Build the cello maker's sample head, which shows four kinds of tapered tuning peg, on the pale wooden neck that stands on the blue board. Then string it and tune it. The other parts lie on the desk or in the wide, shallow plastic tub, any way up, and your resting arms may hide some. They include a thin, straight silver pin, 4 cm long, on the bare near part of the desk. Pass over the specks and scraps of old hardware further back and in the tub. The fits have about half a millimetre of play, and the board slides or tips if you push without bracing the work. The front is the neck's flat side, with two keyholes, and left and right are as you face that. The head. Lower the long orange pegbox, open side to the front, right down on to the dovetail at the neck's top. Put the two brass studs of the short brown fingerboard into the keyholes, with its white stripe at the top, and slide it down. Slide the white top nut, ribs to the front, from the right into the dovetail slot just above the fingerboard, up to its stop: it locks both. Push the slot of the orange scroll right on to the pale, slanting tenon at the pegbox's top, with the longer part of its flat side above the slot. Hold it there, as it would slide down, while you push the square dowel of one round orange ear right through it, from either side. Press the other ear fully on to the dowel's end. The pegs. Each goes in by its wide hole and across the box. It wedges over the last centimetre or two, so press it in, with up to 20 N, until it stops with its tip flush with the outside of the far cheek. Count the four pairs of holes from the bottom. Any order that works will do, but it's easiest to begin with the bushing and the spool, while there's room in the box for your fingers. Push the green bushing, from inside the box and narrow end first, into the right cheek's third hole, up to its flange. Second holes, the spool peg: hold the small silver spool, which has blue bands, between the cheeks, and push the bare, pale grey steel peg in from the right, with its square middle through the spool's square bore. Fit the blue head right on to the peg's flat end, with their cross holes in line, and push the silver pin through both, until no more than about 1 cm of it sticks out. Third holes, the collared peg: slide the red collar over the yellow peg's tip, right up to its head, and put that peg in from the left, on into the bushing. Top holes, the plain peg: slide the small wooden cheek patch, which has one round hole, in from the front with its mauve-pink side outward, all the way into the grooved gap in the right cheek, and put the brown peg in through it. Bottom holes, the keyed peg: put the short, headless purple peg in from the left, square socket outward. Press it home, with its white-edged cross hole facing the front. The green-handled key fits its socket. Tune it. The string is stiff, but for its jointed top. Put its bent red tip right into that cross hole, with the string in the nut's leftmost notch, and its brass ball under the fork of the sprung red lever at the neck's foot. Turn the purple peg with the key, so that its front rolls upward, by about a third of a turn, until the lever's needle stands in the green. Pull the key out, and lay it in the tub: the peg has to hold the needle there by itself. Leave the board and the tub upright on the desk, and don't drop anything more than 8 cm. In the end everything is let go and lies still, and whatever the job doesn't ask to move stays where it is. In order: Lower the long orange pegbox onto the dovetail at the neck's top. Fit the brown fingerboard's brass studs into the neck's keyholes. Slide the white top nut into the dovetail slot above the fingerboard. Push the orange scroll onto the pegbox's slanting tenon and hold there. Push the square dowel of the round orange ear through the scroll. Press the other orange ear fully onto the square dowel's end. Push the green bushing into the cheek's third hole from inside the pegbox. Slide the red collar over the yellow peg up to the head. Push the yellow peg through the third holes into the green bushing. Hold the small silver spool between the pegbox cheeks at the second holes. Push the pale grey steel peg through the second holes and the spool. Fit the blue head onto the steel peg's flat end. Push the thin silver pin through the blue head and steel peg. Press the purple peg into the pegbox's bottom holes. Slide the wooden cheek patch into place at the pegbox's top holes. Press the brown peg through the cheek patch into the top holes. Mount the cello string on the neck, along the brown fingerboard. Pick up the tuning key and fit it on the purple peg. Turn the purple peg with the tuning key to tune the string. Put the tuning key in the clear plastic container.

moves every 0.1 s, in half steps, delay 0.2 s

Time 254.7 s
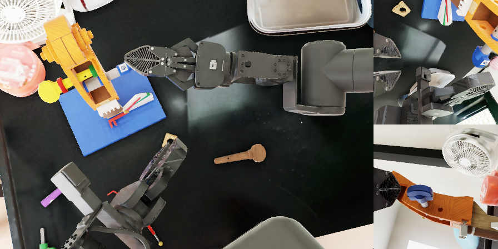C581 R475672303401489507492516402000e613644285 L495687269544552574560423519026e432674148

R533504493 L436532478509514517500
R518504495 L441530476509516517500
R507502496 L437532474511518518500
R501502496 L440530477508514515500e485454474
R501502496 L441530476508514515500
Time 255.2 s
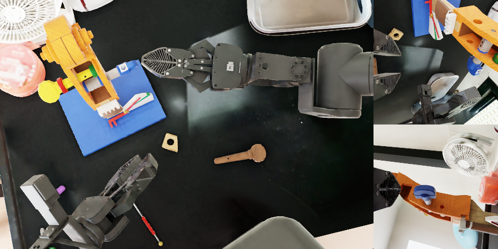C581 R481672302401489507492516402000e617642283 L479694263549549572573432497030e420657139

R501502496 L437528474512518516500
L441530476510516516500
L441530476510516516500
L439530473512518516500
L442528478508514515500
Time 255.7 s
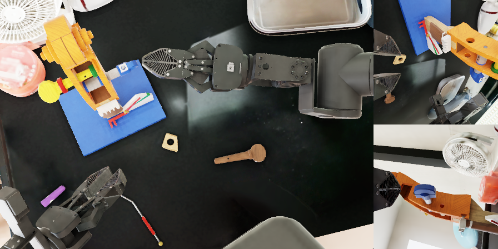C581 R481672302401489506492516402000e618642283 L467700257553549569579441481030e418648134

L444526479509514513500
L438526477512518516500
L442526476510514516500
L444526477510514514500
L441528476512518514500
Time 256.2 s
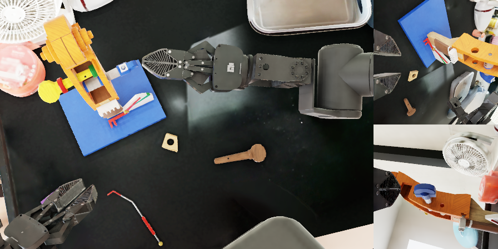C581 R481672302401489506492516402000e618642283 L452706251557550565581456463030e418644131

L442528478510516514500
L444528477510516514500
L441530474512518516500
L444526479510516514500
L444524479510516514500
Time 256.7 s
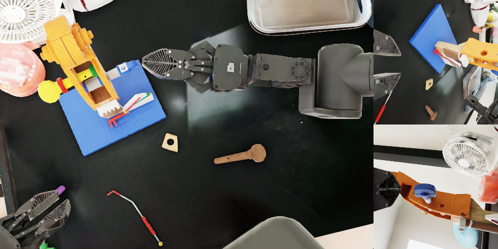C581 R481672302401489506492516402000e618642283 L438713245561550562579471446030e418642131

L442526478512516514500
L445526481510514514500
L467516490506508508500
L475510494506508508500
L476510490506510508500
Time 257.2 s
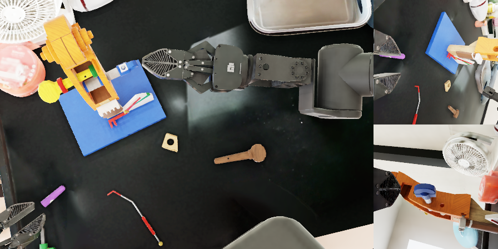C581 R481672302401489506492516402000e618642283 L424719240563552558573486433030e416645135

L471510491506508506500
L477508493505506506500
L482508497505504506500
L486506498503504503500
L489506496503504503500
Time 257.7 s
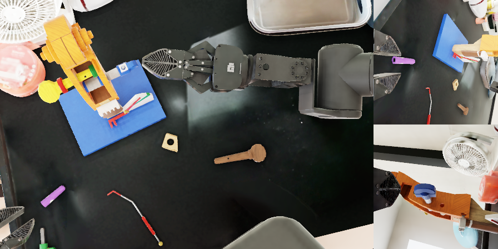C581 R481672302401489506492516402000e618642283 L419721238564553556569493428030e416647137

L489504496
L489504496503504503500
L489504496503504503500
L492502500
hold
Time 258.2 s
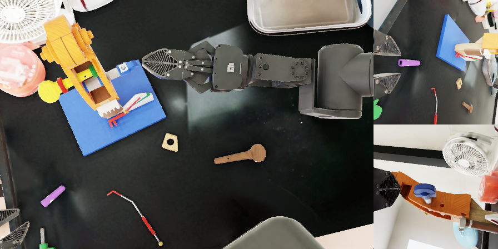C581 R481672302401489506492516402000e618642283 L417723236564553556567496426030e416649138

hold
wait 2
L517512513501502502500
L528522523
L534522525501502502500
L521514519
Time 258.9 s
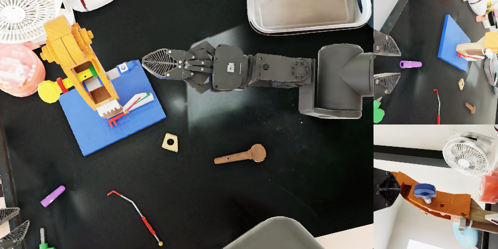C581 R481672302401489506492516402000e618642283 L418725238564553555566498425030e416651139

L516510515
L514510515
L514510515
L510504509
L508504509
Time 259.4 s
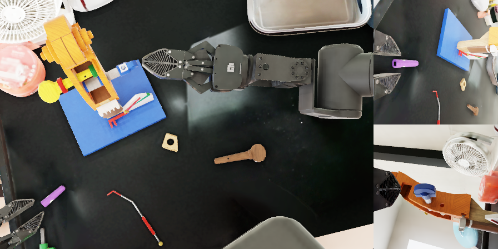C581 R481672302401489506492516402000e618642283 L422729242564554555566499425030e417654140

L508506509
L512508510
L510506509
L510506509
L504502507502500501469
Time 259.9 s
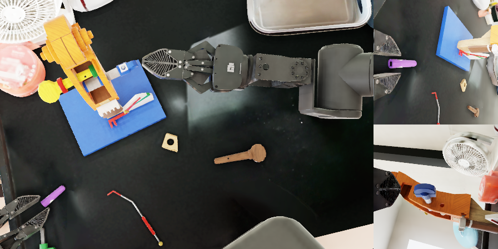C581 R481672302401489506492516402000e618642283 L425730244564554555566499425030e418656141

L503500503502500501469
L499498502500500500478
L500500500500500500486
L500500500500500500486
L500500500500500500486
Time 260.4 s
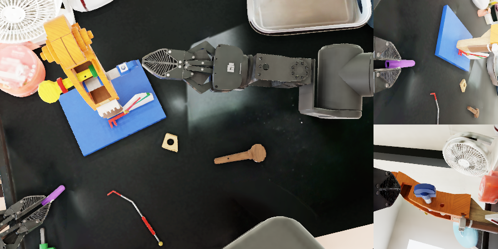C581 R481672302401489506492516402000e618641283 L425731245564553556566500425015e418657142

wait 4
R497458497488500505514 L500478500
R494416494477500508505 L500454500
R492400491474502509500 L506440523502504501490
R492408491472502510500 L513440540500508500490
R492434491472502510500 L517440553502512501490
R494454494474502509500 L517442555504512501490
R495472496477502506505 L514454548504510501490
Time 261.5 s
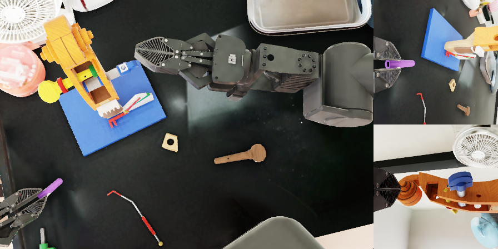C581 R480654300402485511490493401001e621636282 L427720249566554553564499423015e414652143

R495480496479502506505 L514456550504510499490
R495488496477502508505 L517454555502512499490
R494492494477502508500 L515450559504512501490
R494502492477502508500 L515450561504512501490
R494508492475500507500 L517450562504512499490
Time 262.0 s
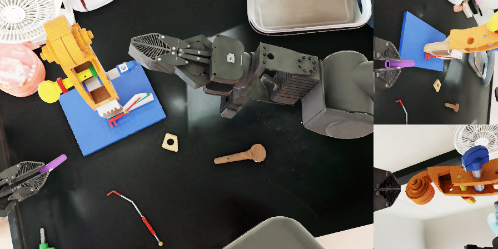C581 R479648300403481517489472405000e621637282 L431709261571553547556500417015e412655152

R494512494475500507500 L515450561504512499490
R495514494475502507500 L513450560504512501490
R496520493475502507500 L515450561504512501490
R494522492475502507500 L515452559504510499490
R494530494470502510500e488540490 L523462553502508499490
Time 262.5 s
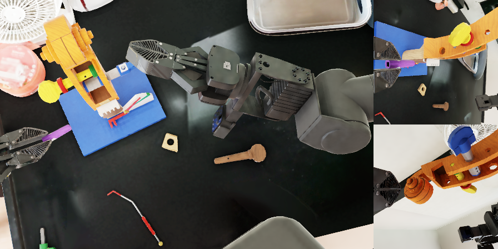C581 R478651299405479523490450414001e619642282 L436696277576552539545501411015e410660168

R494540494464502510500e485546487 L533472548502506501490
R495552496462502509500 L523484528
R494554494464502510500 L508492509
R494560494464504510500
R494564494464504510500
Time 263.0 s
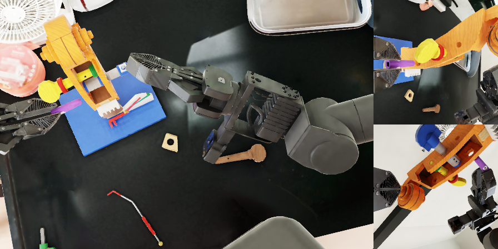C581 R477660297408479532494426433001e615651280 L441691285578551536541503409015e411661178

R494570494462502509500
R495572494462502509500
R495574494464504510500
R495574496464504510500
R493570496466502508500
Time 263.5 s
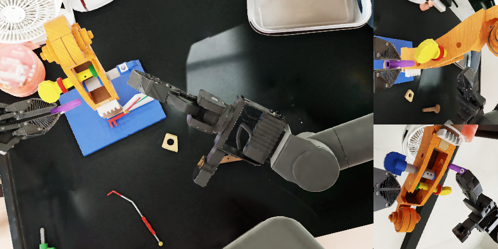C581 R476676296410482541501408461001e611661275 L441691285578551536541503409015e411661178

R495560496472502508500e490534470
R495550496477502506500e492530472
R498532499487502502500
R488516505493500502500
R480512511493500502500
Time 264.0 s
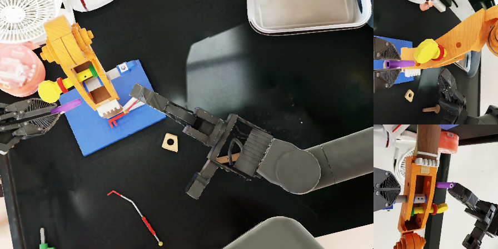C581 R475689296412486546506402482001e608668270 L441691285578551536541503409015e411661178

R480510511495502503500
R483502509
R485500508
R486498510
R486498510
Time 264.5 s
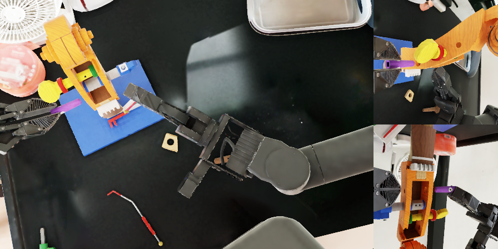C581 R471691297413487547508401486001e605671270 L441691285578551536541503409015e411661178

R485498508
R485498508
R488498505
R493498504
R498500501
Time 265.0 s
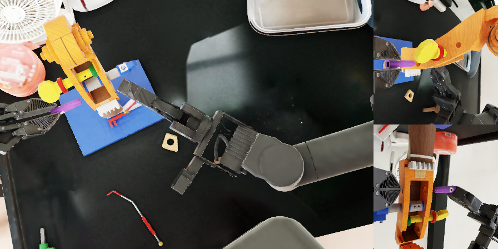C581 R469691299413487547508401486001e603672271 L441691285578551536541503409015e411661178

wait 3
L505500504497500497490
L510498507495498496490
L511500505495498496490
L508500502
L504500501
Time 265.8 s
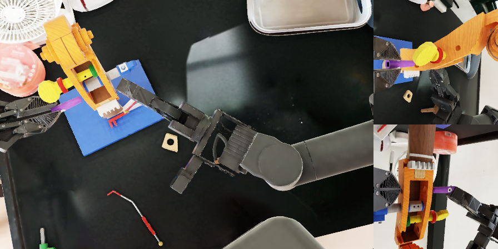C581 R469691299413487547508401486001e602672271 L441690286578551536542500409015e411661179

hold
L504502499
L504502499
hold
hold
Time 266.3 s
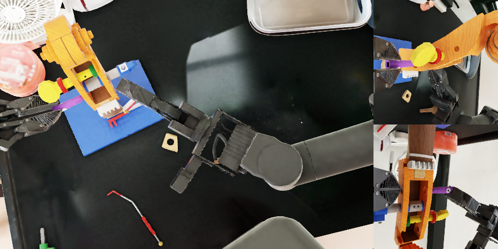C581 R468691299413487547508401486001e602672271 L442690287578551536542500409015e411661179

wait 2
L504500499
L506500500
L510500503
L510502503
L511500504
L510500503
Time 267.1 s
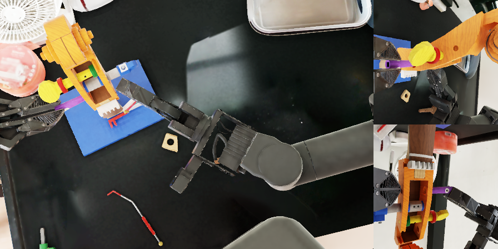C581 R468691299413487547508401486001e602672271 L443690287579550536542499409015e411661180

L511500504
L511500505
L507500504
L502498501
hold
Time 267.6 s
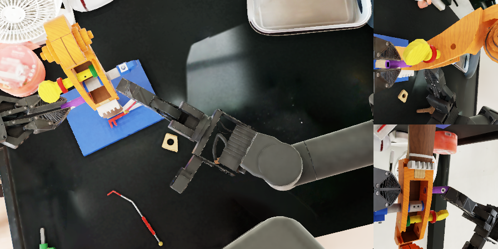C581 R468691299413487547508401486001e602672271 L446690288579550536542499409015e411662180

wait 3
R494500498 L505500504
R490500497 L512500508
R492498498 L518500510
L519500508
L517498507
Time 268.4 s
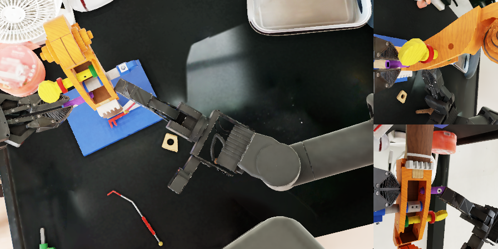C581 R467691299413487547508401486001e602672271 L448690289579550536542499409015e411662181

L515498507
L511500505
R499500496 L511498505
R499500496 L513498506502502499490
R499498496 L515498505
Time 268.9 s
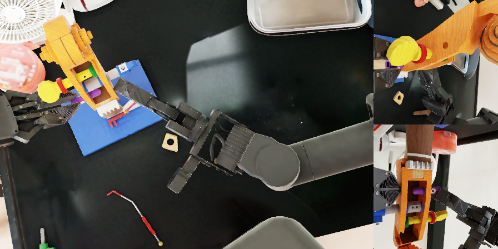C581 R467691299413487547507401486001e601672271 L450690290578551536542499409015e412663182

R499498496 L511498504
R499500498 L508498502
L504498499
hold
hold
